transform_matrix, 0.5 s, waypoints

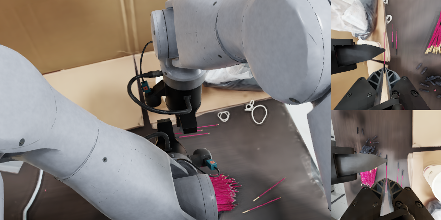R 384 -78 98, -29 0 -96, 96 0 -29, 1. L 375 -27 96, 70 0 -71, -71 0 -70, 4. Camera 100 7 845, 41 -6 -91, -16 -99 0
right matrix: 0.004 0.958 -0.286 0.384 1.000 -0.004 -0.002 -0.078 -0.003 -0.286 -0.958 0.098; gripper: 0.001
left matrix: 0.002 -0.711 0.703 0.375 -1.000 -0.002 0.001 -0.027 0.000 -0.703 -0.711 0.096; gripper: 0.004

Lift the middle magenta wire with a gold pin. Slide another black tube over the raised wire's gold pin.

right gripper: 0.000
left matrix: 0.002 -0.711 0.703 0.375 -1.000 -0.002 0.001 -0.029 0.000 -0.703 -0.711 0.096; gripper: 0.019
